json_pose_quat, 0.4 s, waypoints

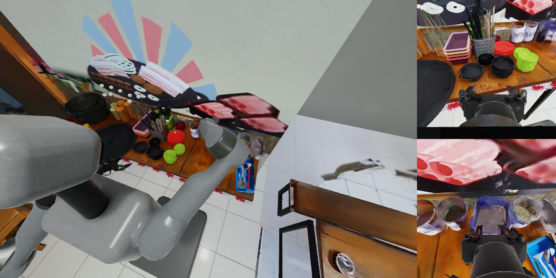R 678 -238 206, 56 -13 -82, -11 -99 8, 43. L 294 344 124, 78 -19 -59, -23 -97 0, 89. Camera 12 -367 1018, 58 20 -79, 33 -95 0
{"right": {"position": [0.678, -0.238, 0.206], "rotation": [0.055, 0.952, -0.040, 0.298], "gripper": 0.043}, "left": {"position": [0.294, 0.344, 0.124], "rotation": [0.053, 0.887, -0.103, 0.447], "gripper": 0.089}}

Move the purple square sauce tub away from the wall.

{"right": {"position": [0.710, -0.192, 0.192], "rotation": [0.061, 0.944, -0.074, 0.317], "gripper": 0.044}}
